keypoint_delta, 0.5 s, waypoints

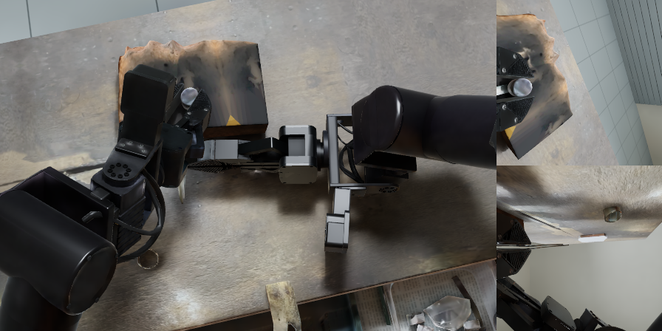R -70 910 273, -100 7 1, -7 -100 4, 6. L -78 888 346, 23 64 73, 95 -1 -30, 23. Camera 971, 0 96 28, 100 0 0

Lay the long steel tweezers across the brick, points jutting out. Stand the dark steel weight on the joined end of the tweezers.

R501501500500496501501507500 L499504499479500506523500492
